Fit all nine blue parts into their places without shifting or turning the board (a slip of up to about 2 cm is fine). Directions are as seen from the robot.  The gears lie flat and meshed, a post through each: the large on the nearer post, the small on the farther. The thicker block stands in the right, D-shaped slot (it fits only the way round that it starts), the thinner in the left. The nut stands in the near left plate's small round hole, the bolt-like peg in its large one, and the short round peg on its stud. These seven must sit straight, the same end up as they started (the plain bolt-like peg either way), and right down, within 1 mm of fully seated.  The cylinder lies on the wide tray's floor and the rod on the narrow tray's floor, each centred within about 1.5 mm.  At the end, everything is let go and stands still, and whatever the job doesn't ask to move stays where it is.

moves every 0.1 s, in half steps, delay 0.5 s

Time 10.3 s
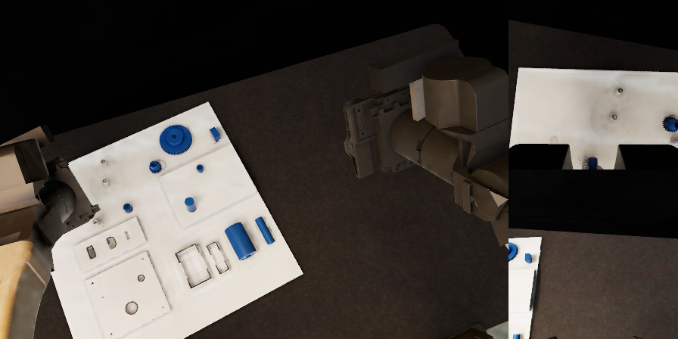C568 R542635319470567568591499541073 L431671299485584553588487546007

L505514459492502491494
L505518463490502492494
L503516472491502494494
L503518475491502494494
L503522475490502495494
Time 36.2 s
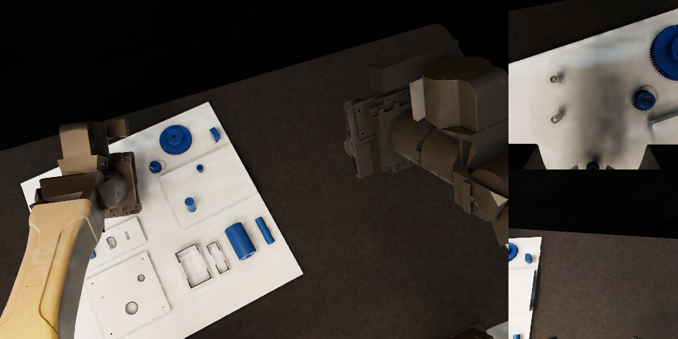C568 R542635319470567569591499541073 L445684307493590543599500515028

hold
hold
hold
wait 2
L500500500500500500472
L499500498498500501472
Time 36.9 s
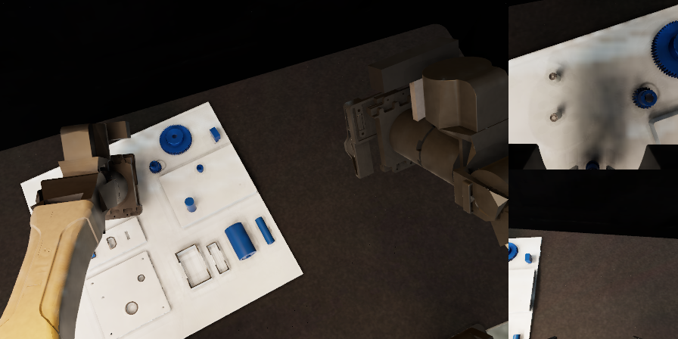C568 R542635319470567569591499541073 L445684307493590542599500515028

L499488498503500501485
L497474499506500501490
L496450505514500503490
L494426509522498505490
L481410512530496507490
L470398517540494507490
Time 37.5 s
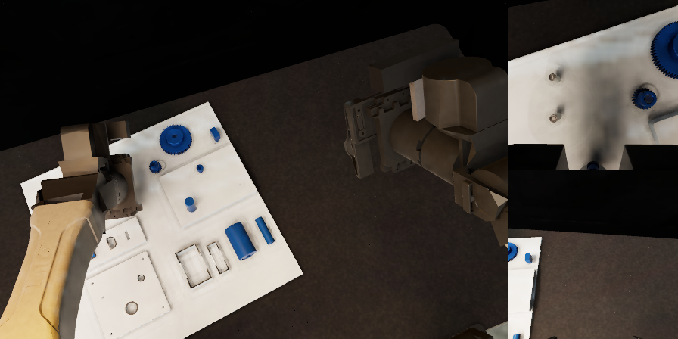C568 R542635319470567569591499541073 L445684307494590542599500515010

L452414500541488509490
L438436478539484508490
L432458468530482507490
L437468472528484506490
L458466494523490507490
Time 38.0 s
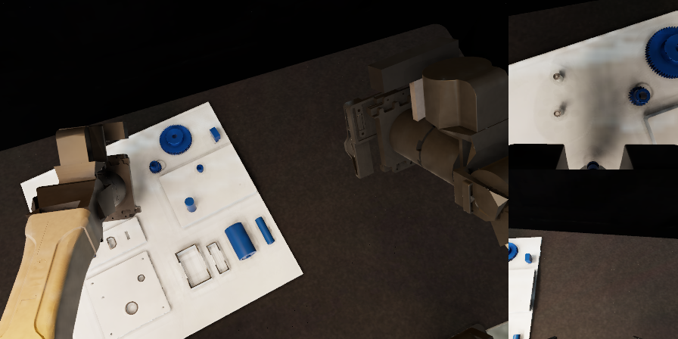C568 R542635319470567569591499541073 L445678307492587549599500515010

L472472501518494505490
L479476504514494503490
L481478500511496502490
L482486497508496502490
L485486502506496501490
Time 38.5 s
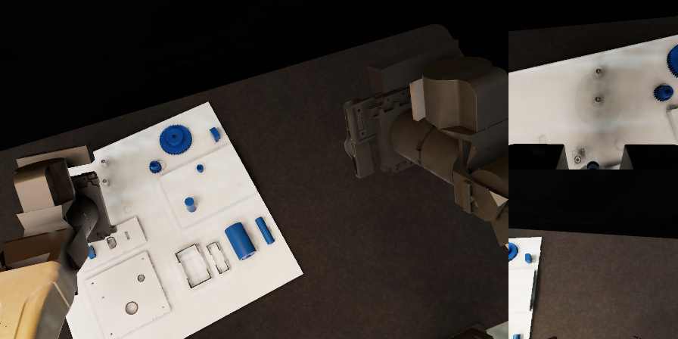C568 R542635319470567569591499541073 L435676298485580559597500525010

L487488506506498501490
L489492505503498501490
L489494505
L489500505
L489506505500498500490
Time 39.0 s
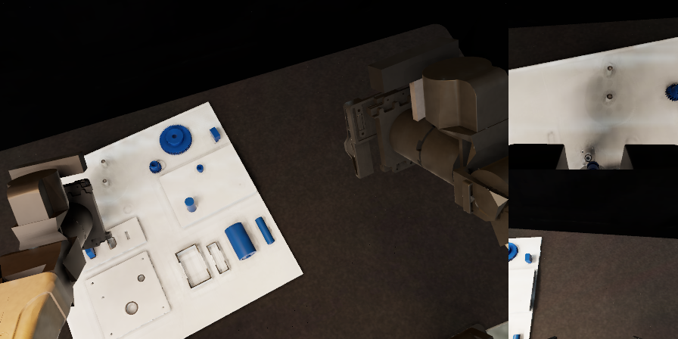C568 R542635319470567569591499541073 L434678298484578560597500526010

L489510505
L489506502
L489500502
L488494503
L489494502
L489494502
L489494502
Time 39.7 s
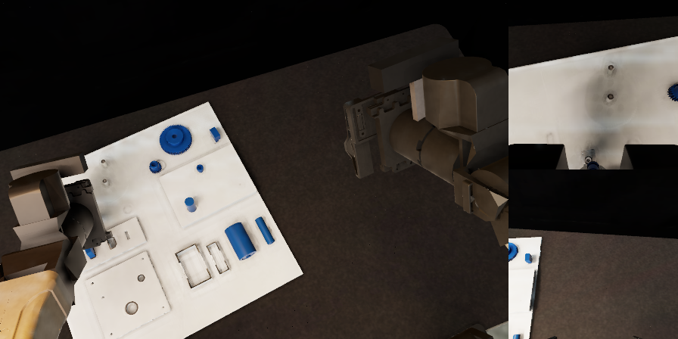C568 R542635319470567569591499541073 L433679298484579559597500526010

L492496503
L495494503
L498496504
L498496504
L499496503
L499496503
L499496503
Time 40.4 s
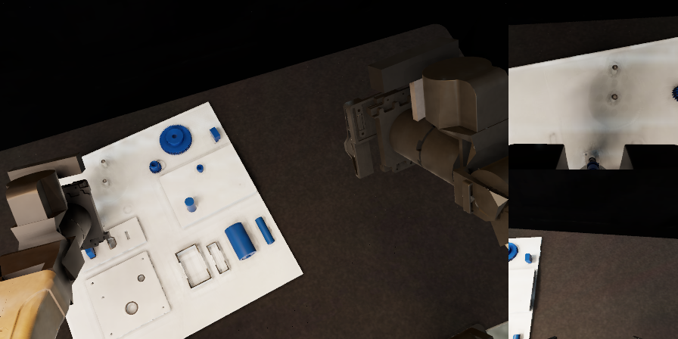C568 R542635319470567569591499541073 L432679298484579560596500527010

L499496503
L499496503
L499496503
L499496503
L499496503
L499496503
L499496503
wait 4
L499504498
L498508501497500499490
L498512501
L497516502
L498514501
L496510505500500500490
L495502508
L494498513504500502490
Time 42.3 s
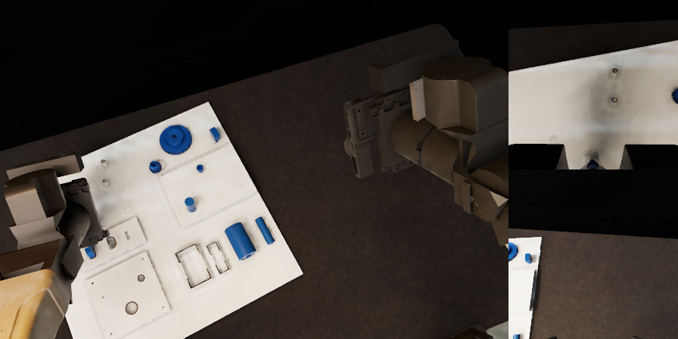C568 R542635319470567569591499541073 L432679299483578560596500527010

L493496514504500502490
L493498514504500502490
L495502508
L498506504
L497508499
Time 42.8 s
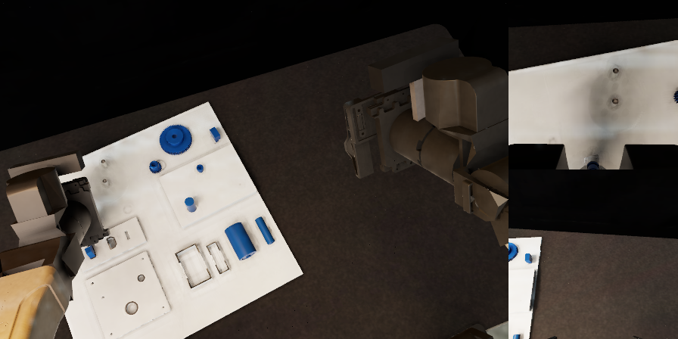C568 R542635319470567569591499541073 L432679300484578560596500527010

L499510498
L501518487493500497490
L505526478488500496490
L508532469477500493490
L511536462469500492490
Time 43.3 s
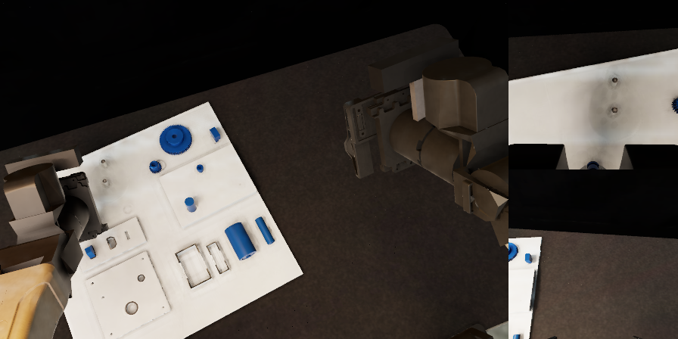C568 R542635319470567569591499541073 L431678302483577562596500527010

L509532466471500492490
L511528465466500491490
L512530459459500488490
L511530462465500489490
L511528465470500491490
L509526470474500493490
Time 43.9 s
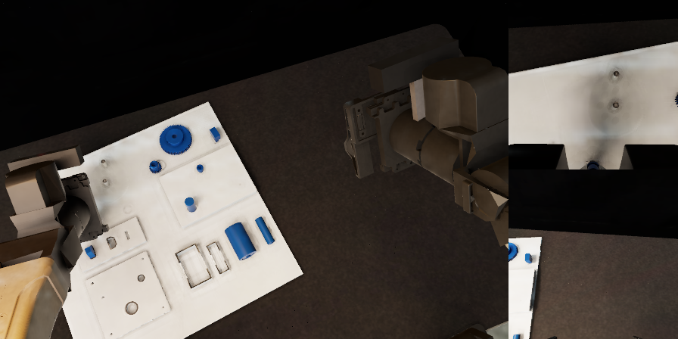C568 R542635319470567569591499541073 L432680301484580557596500527010

L506524480474500493490
L505520485478500495490
L506516484483500496490
L506512484489500498490
L506512484492500498490
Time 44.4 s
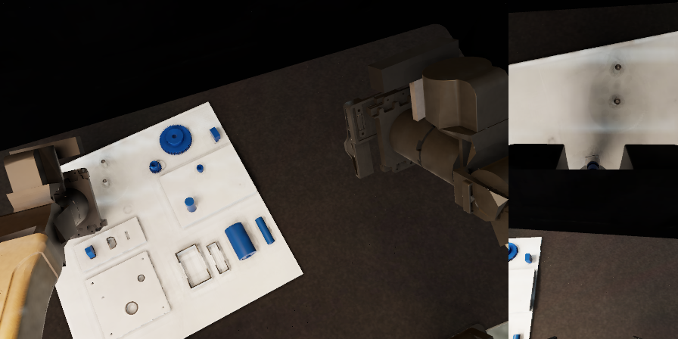C568 R542635319470567569591499541073 L432680300487587547596500527010

L505512485492500498490
L507512486492500498490
L506512487492500498490
L505512485493500497490
L502512485493498497490
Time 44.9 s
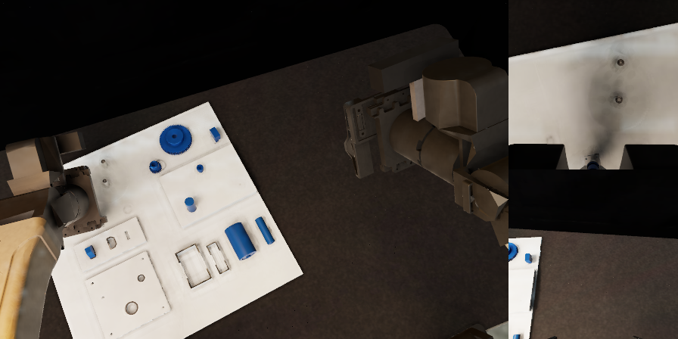C568 R542635319470567569591499541073 L432681300489591541596500527010

L505512485493500497490
L506512487493500497490
L506512487493500497490
L506510487493500497490
L506510487493500497490
L503510486494500499490
L503510486494500499490
L504510488494500499490
L504510488494500499490
L502510489
L504508491
L504508491
L502502496497500499490
L501496502501500502490
L499494503501500502518
L499492503503500501518
L498486504504500502517
L491468527515500505500
L488446536524500508500
L487430535527500509500
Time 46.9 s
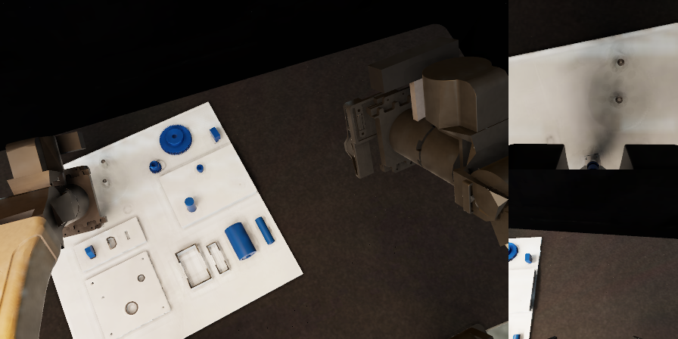C568 R542635319470567569591499541073 L432681300489591541596500527010

L490408540534500512500
L491386549541500512500
L502380570549504514500
L511382595555508515500
L533400614556512514500
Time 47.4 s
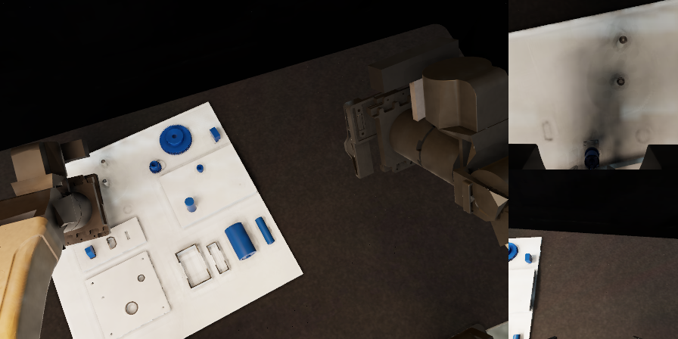C568 R542635319470567569591499541073 L433684295491594534596499527028

L546412627556516514500
L529416616552510512500
L516418611551508510500
L519420619551508510520
L535422632555510508520
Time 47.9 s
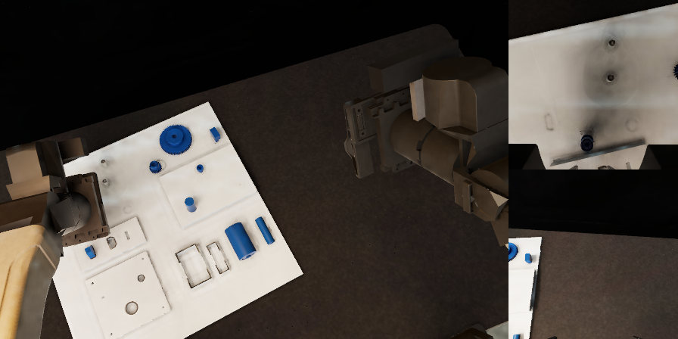C568 R542635319470567569591499541073 L437678296491592539597499523028

L527424623552508507511
L538424623552510507500
L542424625551512505500
L550424634553512504500
L539424620550510504500
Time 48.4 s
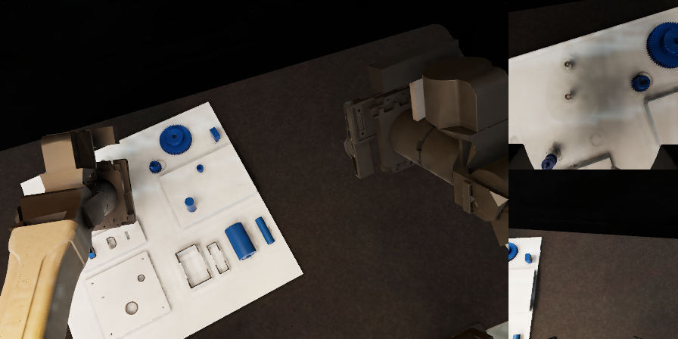C568 R542635319470567569591499541073 L444677303493589546599499516044

L536424612547508503500
L518420598544504502500
L520426601544504502500
L523432599542504502500
L528438599540506503500
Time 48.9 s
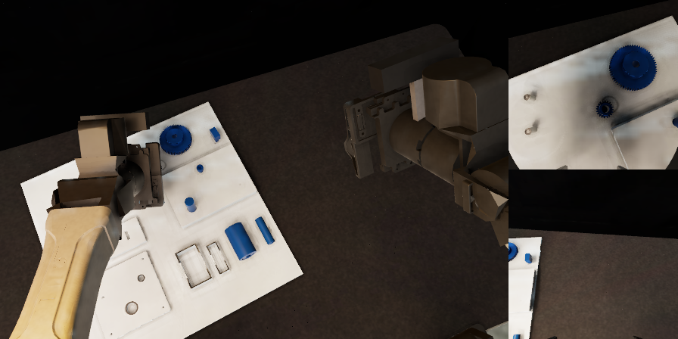C568 R542635319470567569591499541073 L454678312497585552600499507049

L525438595539506501500
L519434590539504501500
L510426586542502502500
L510424586542502502500
L512430585539502501500
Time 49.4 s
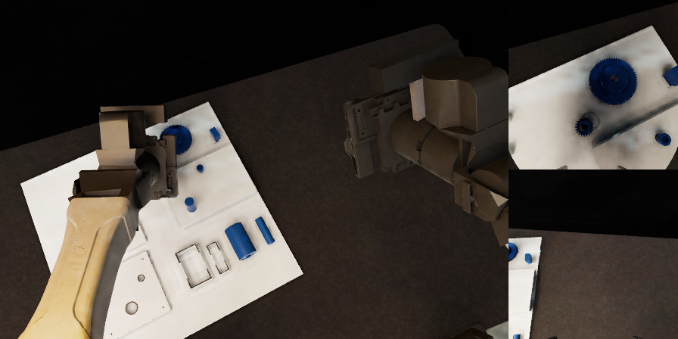C568 R542635319470567569591499541073 L459680318499584554600499502049

L513434587539502501500
L514438586539502501500
L514440581536502501500
L513440580536502501500
L513440580536502501500
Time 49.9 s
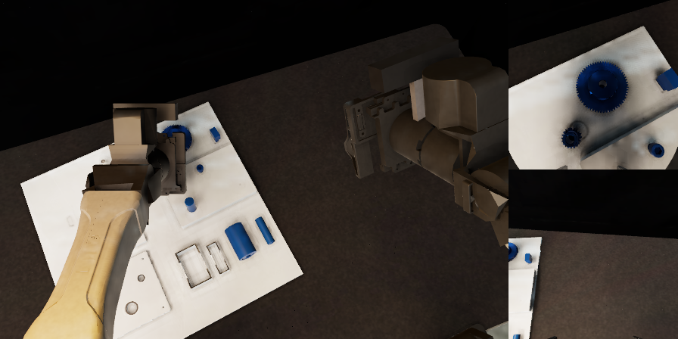C568 R542635319470567569591499541073 L461682320500584554600499501049

L511440576536502501500
L510440575536502501500
L510440575536502501500
L510440575536502501500
L509440570533502500500
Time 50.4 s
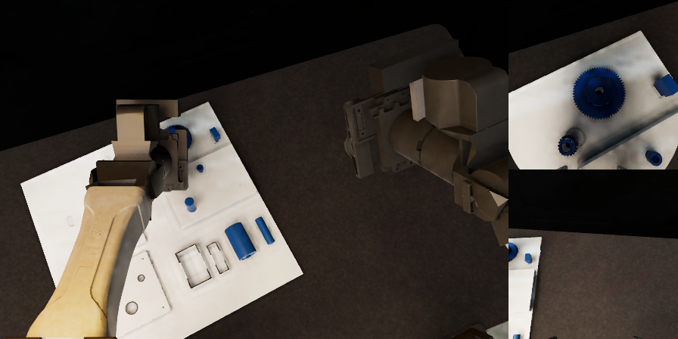C568 R542635319470567569591499541073 L462682321500584555600499500049

L503444557531500499500
L498454544524498501500
L497468528517498501500
L495476515510498501500
L495482508507498500500
L497484502
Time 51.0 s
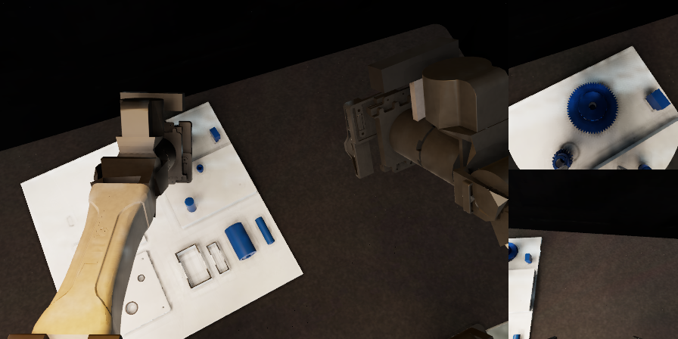C568 R542635319470567569591499541073 L464679327501579561600499499049

L496486500
L496488498
L498490497
L498490497
L500492496
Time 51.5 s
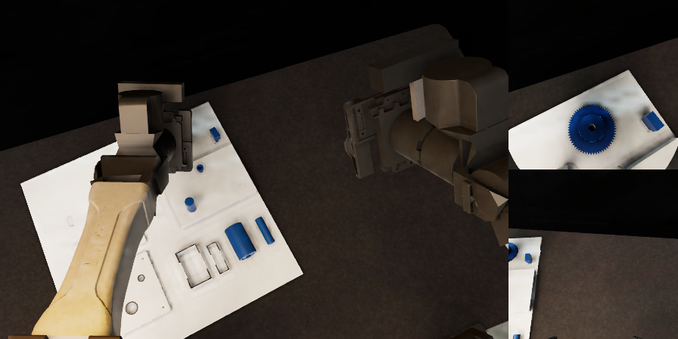C568 R542635319470567569591499541073 L464676331501575567600500499049

L500496496
L500504496
L500510496
L501510494
L501510494
L500510496
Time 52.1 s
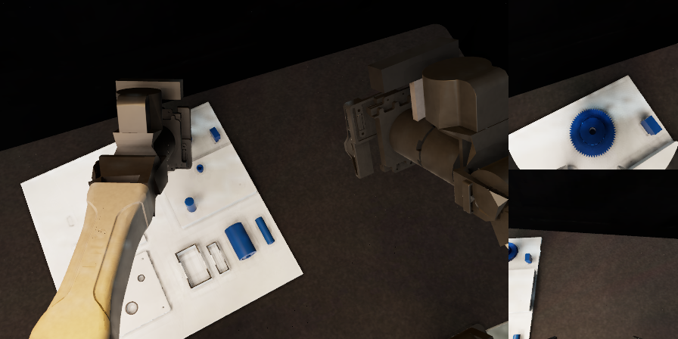C568 R542635319470567569591499541073 L464674331501573568600500499049

L500510496
L500514504
L500518514
L499526532500500500500
L500534545
L501538539
L501542535
L501536531
L499530532500500500500
L498530527
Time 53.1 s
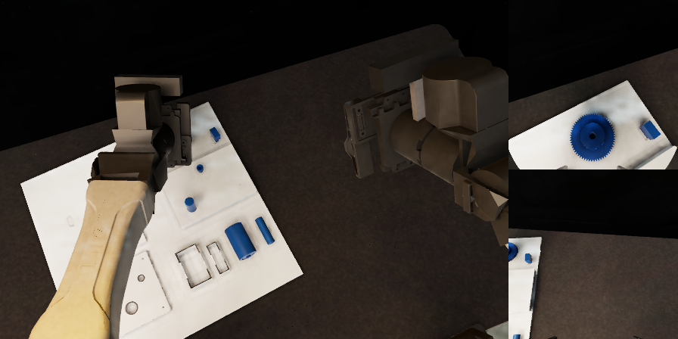C568 R542635319470567569591499541073 L464673333501572569600500499049

L499532520
L501536516
L500538512
L500540512496500500500
L499538513
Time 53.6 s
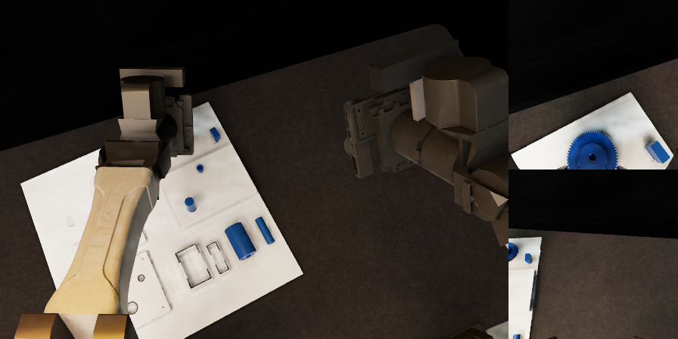C568 R542635319470567569591499541073 L464677339501572570600500499049

L499534513
L500526512
L500520512
L500520512
L499520513
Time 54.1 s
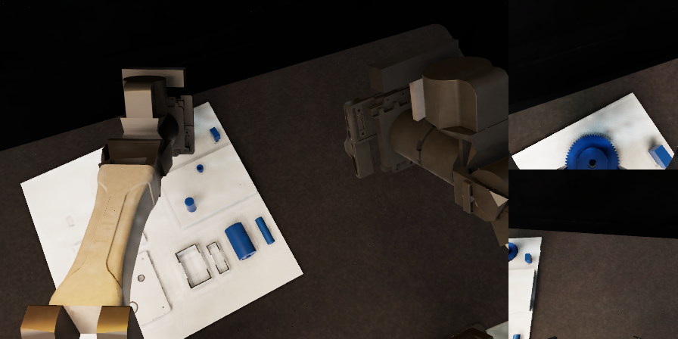C568 R542635319470567569591499541073 L464680340501573569600500499049

L498518508
L499514506
L500504504
L500502504
L501504502
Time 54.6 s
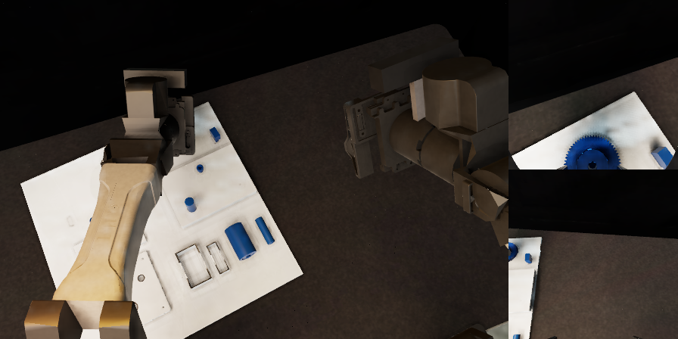C568 R542635319470567569591499541073 L464681341501573568600500499049

hold
hold
hold
hold
L499504498
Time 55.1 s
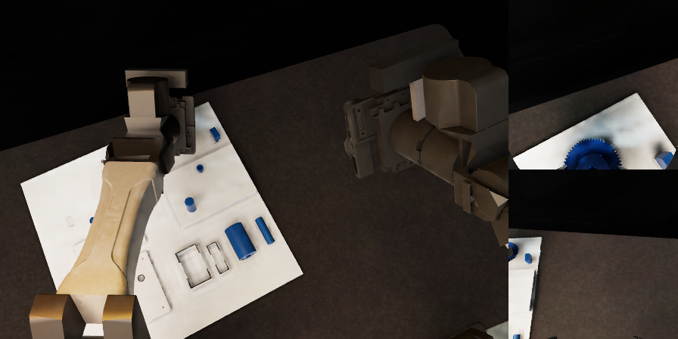C568 R542635319470567569591499541073 L464683342500573568600500499049

L499502498
L501502497
hold
hold
L499502498
L499504498
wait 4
L501504497498500501460
L501504497498500501460
L500492496500500500465
L500478496503502501471
L499454498509502499471
L501430502514502500471
L494412502521500499490
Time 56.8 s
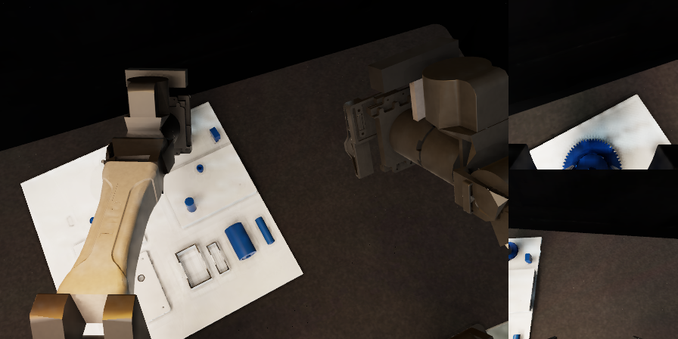C568 R542635319470567569591499541073 L464683342500573569600500500032

L489396502526498500490
L471390495533494500490
L453388490539492501490
L433398477539488501490
L422408471537484502490
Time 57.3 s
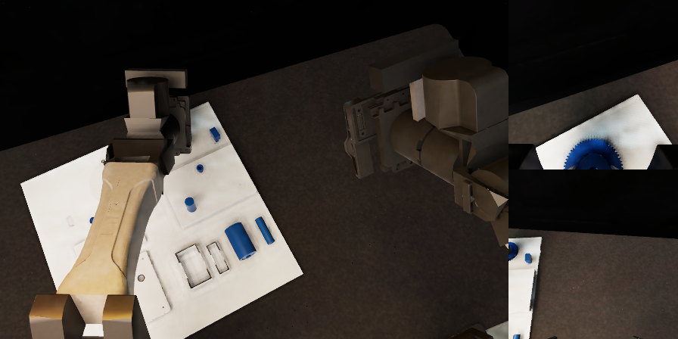C568 R542635319470567569591499541073 L463683341500573569600500500030

L429416474535486503490
L435424473534488505490
L437428469533488503490
L435434461529488505490
L433436458527486504490
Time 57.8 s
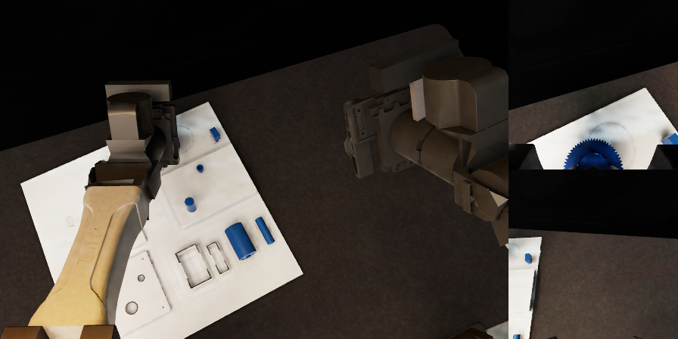C568 R542635319470567569591499541073 L457678335497567574600500504030

L439436463527488504490
L453438475524492504490
L464446485521494503490
L473454491518496503490
L481456493517498504490
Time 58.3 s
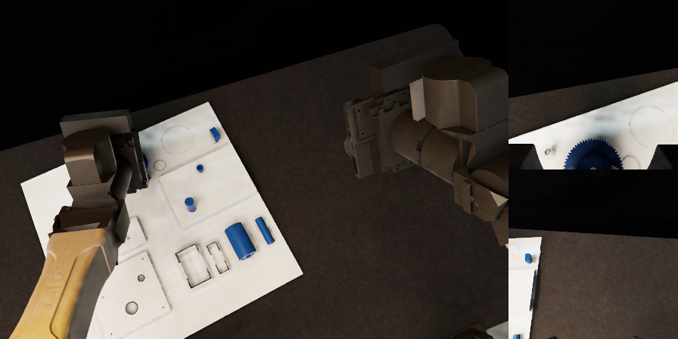C568 R542635319470567569591499541073 L443676323488560579599500515030

L486462497514498503490
L490462504511500502490
L493466504511500502490
L493472504508500502490
L493476504508500502490
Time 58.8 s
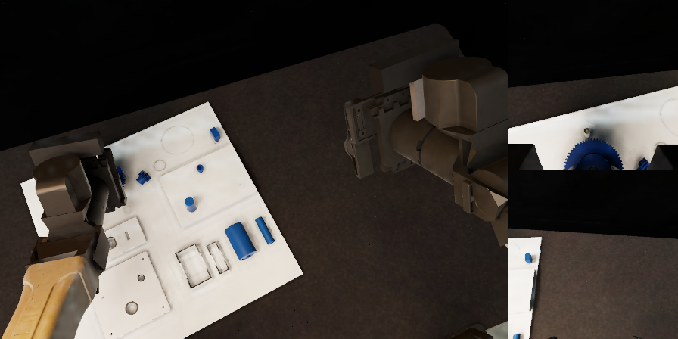C568 R542635319470567569591499541073 L435678317482559579598500522030

L493482504506502501490
L493488504
L493492504
L495490503
L497490502
L497490502
L497490502
L497490502
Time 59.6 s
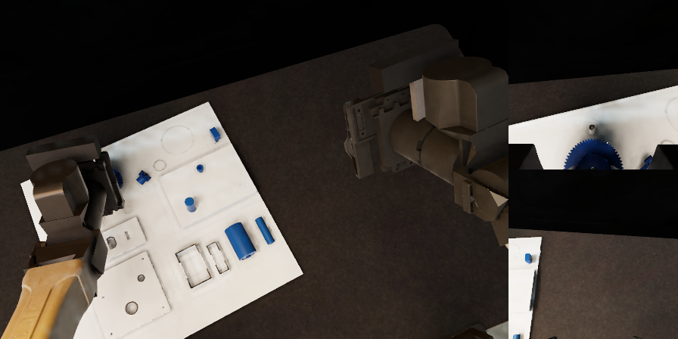C568 R542635319470567569591499541073 L434678317482558580597500522030

L497490499
L497490499
L498490501
L500490500
L500490500
L500492500
L500492500
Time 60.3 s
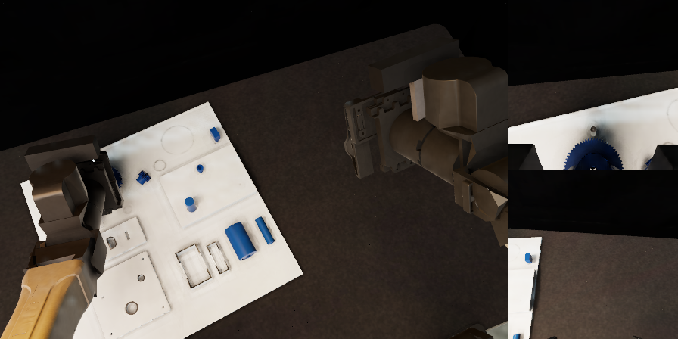C568 R542635319470567569591499541073 L434678317482557580598500522030

L500492500
L500492500
L500492500
L500492500
L500492500
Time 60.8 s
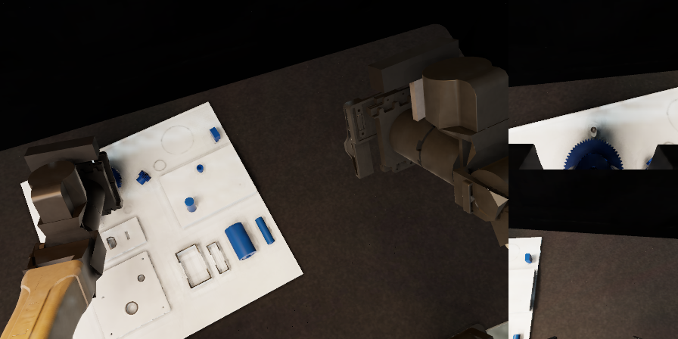C568 R542635319470567569591499541073 L434678317482556581598500521030

L500492500
L500494500
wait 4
L500506500497500499490
L502512499
L502516499
L500520500494500499490
L502522499494500499490
L502524499493500500490
L502528496492500498490
L501532494490500499490
L501532497490500499490
L502534499490500499490
L502542489486500497490
L504552481481500496490
L508556476470500493490
L509560473463500490490
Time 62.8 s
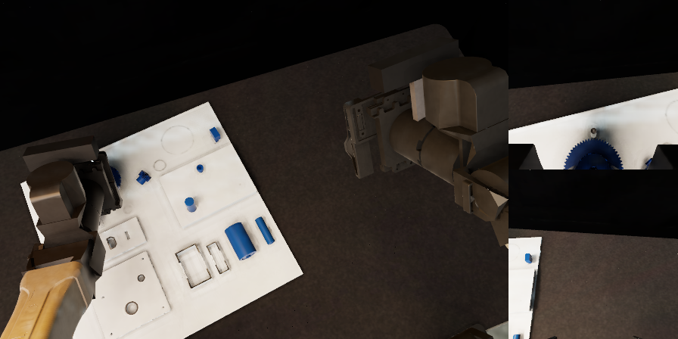C568 R542635319470567569591499541073 L434677317482556581598500521030

L509558473456500490490
L509558473453500490490
L507556481459500491490
L506554487464500492490
L505552492470500493490
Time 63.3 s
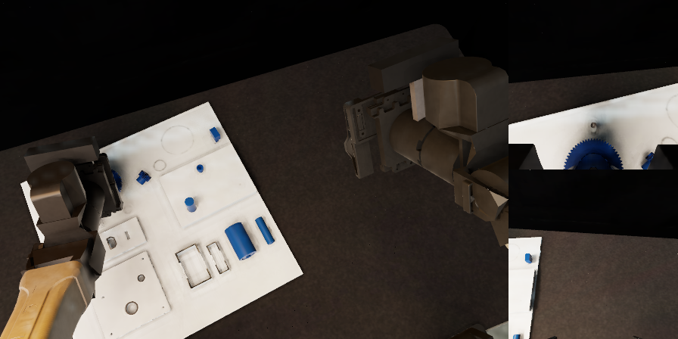C568 R542635319470567569591499541073 L434678316483559579598500521030

L505552492475500495490
L505556490478500495490
L506560487481500496490
L506566484481500496490
L507570481481500496490
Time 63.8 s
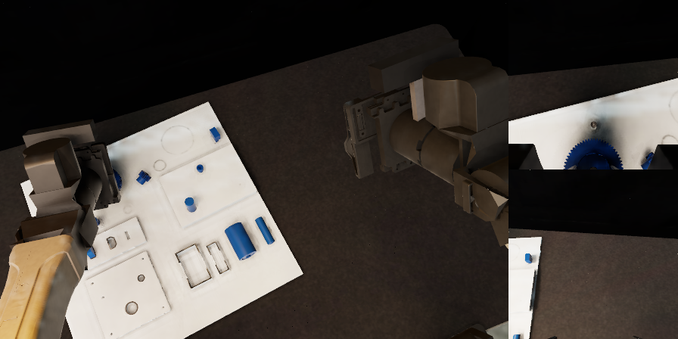C568 R542635319470567569591499541073 L434678317485571569598500521030

L507570481481500496490
L507570481481500496490
L507570481481500496490
L508570483481500496490
L507568481481500496490
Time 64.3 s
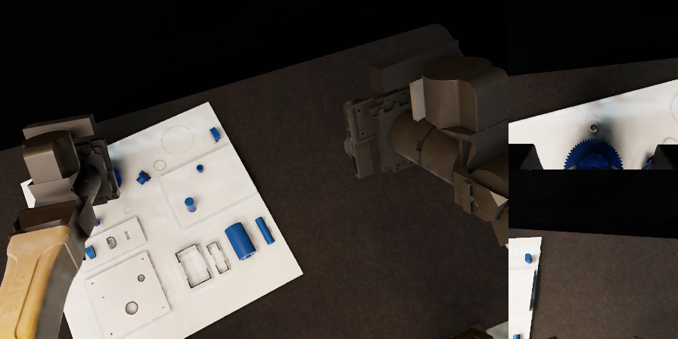C568 R542635319470567569591499541073 L434678317485572568598500521030

L508564476481500496490
L507530474483500496490
L507530474485500495490
L507530474485500495490
L506516487492500498490
L502500499498500501490
L502500499500500500518
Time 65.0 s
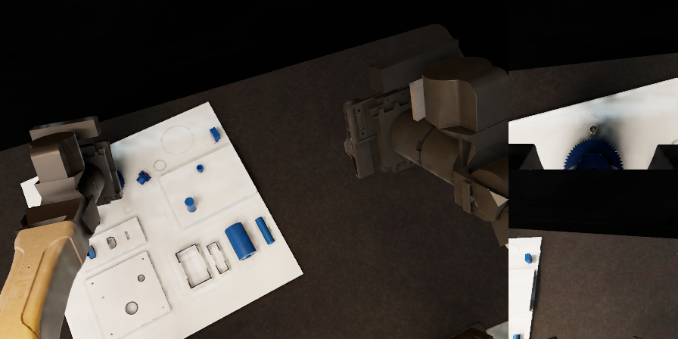C568 R542635319470567569591499541073 L433683319486573567598500521030

L501498497500500500518
L502492499500500500517
L494486499501498502500
L492472498504498502500
L492458498507498503500
L494442494509498504500
L494424490512498504500
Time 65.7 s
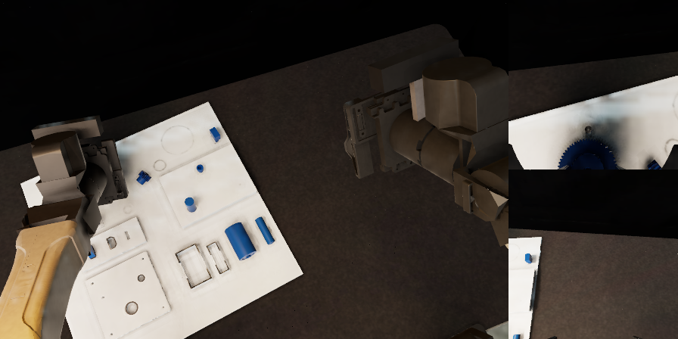C568 R542635319470567569591499541073 L435683319487573567598499520048

L501418483507498503500
L505412485507500503500
L512414490501502502500
L523416495497504502500
L533414500491506501484
L544416505488508500484
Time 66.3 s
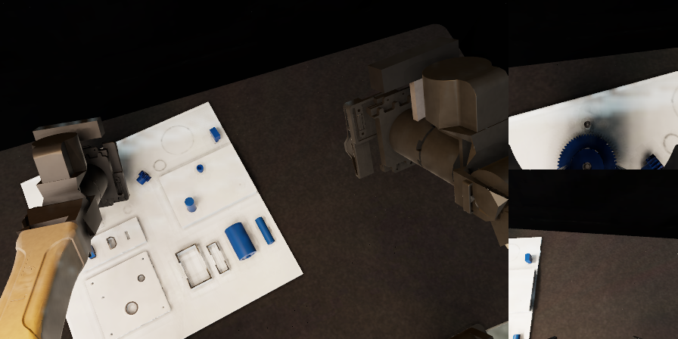C568 R542635319470567569591499541073 L435683317488575565598499520047

L536430508494508502495
L534450505491506501507
L531466499488506500500
L529464508488506500500
L529454515496506500500
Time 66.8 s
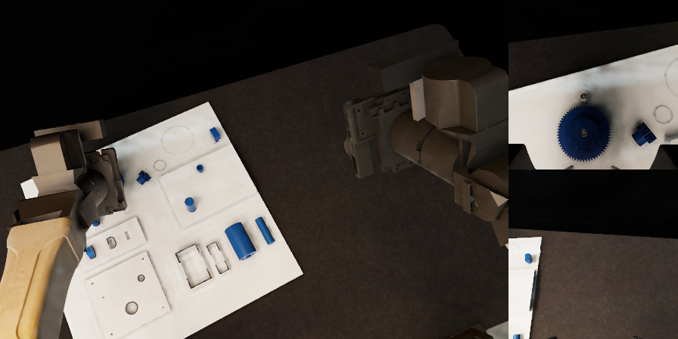C568 R542635319470567569591499541073 L439679310491583555598499518030

L525448520501504502500
L518450521506502501500
L516452525507502503500
L515456531508502502500
L515456535511502502500
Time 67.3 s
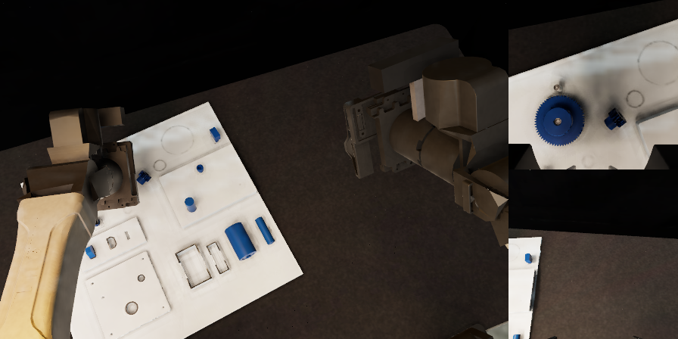C568 R542635319470567569591499541073 L447676309496591542599499512032

L512456533514502503500
L508456531515500502500
L503456531518500503500
L501456535518500503500
L501456535519500504500
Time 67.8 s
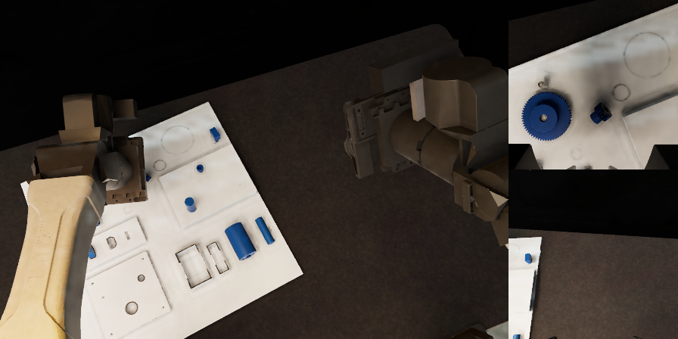C568 R542635319470567569591499541073 L450674309497593536599499510032

L501456535521500503500
L502460532518500503500
L500466526515498502500
L499468520514498503500
L499476513511498502500
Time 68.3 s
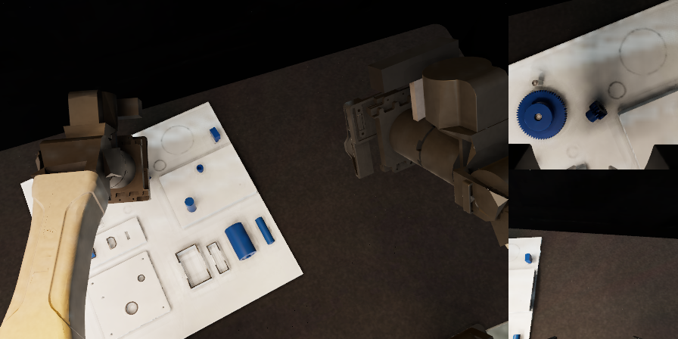C568 R542635319470567569591499541073 L451674309498594534600499509032

L498482504506498501500
L500486500
L501492497
L500498496
L500502496
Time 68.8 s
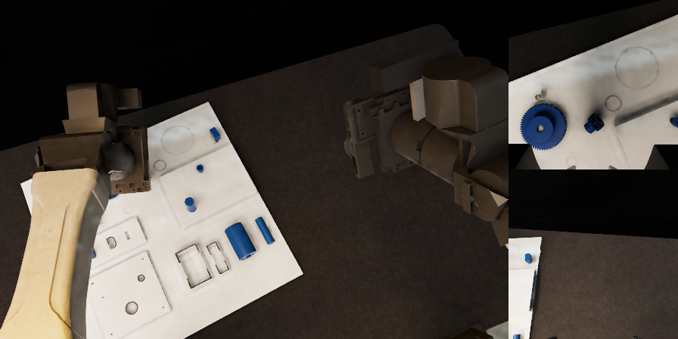C568 R542635319470567569591499541073 L451671313497592540600499509032

L500502496
L500502496
L500502496
L500502496
L500502496
